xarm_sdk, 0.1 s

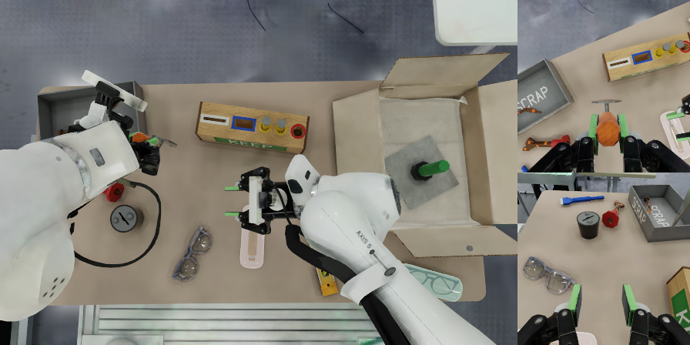R 465 70 163, -2 88 -47, 100 2 0, 50. L 563 208 333, 41 -15 -90, -34 -94 0, 25. Camera 445 -2 904, 11 1 -99, 1 -100 -1
right.set_servo_cartesian([465.3, 70.5, 162.6, -180.0, -61.7, 91.4])
right.set_gripper_position(488)
left.set_servo_cartesian([562.7, 207.8, 332.8, 179.8, -25.6, -19.9])
left.set_gripper_position(244)

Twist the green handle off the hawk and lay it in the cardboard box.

right.set_servo_cartesian([463.9, 52.2, 168.9, -179.7, -61.7, 90.5])
right.set_gripper_position(490)
left.set_servo_cartesian([577.3, 198.5, 328.4, 180.3, -25.7, -18.1])
left.set_gripper_position(1)
